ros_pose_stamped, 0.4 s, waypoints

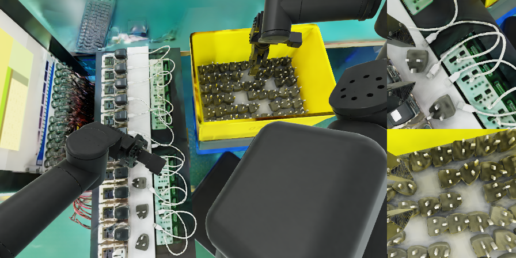R 278 -478 52, -4 -1 -100, -58 82 2, 45. L 381 92 87, 4 2 -100, -21 98 1, 57. Camera 164 40 817, 17 -20 -97, -76 -65 0
right_pose: {position: {x: 0.2785, y: -0.4782, z: 0.0515}, orientation: {x: 0.303, y: -0.953, z: -0.001, w: 0.021}}
right_gripper: {position: 0.0450}
left_pose: {position: {x: 0.3815, y: 0.0920, z: 0.0867}, orientation: {x: -0.104, y: 0.994, z: 0.006, w: 0.018}}
left_gripper: {position: 0.0573}

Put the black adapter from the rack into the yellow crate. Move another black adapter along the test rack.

right_pose: {position: {x: 0.3134, y: -0.3506, z: 0.1250}, orientation: {x: 0.068, y: -0.997, z: -0.007, w: 0.036}}
right_gripper: {position: 0.0553}
left_pose: {position: {x: 0.2996, y: 0.1736, z: 0.1173}, orientation: {x: -0.292, y: 0.956, z: -0.004, w: 0.021}}
left_gripper: {position: 0.0584}
